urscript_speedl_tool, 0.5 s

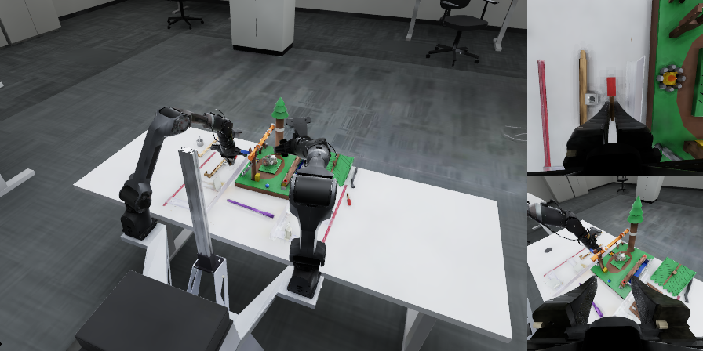R 83 653 976, -31 56 77, 94 6 34, 56. L -146 893 1222, 8 97 23, 94 1 -34, 7. Camera 926, 0 62 78, 100 1 0

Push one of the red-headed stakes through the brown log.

speedl(in_tool([-0.039, -0.100, 0.177, 0.45, -0.67, 0.51]), a=5) # right
rq_move(165) # right
speedl(in_tool([0.020, -0.024, -0.170, -0.16, 0.60, -0.04]), a=5) # left
rq_move(255) # left
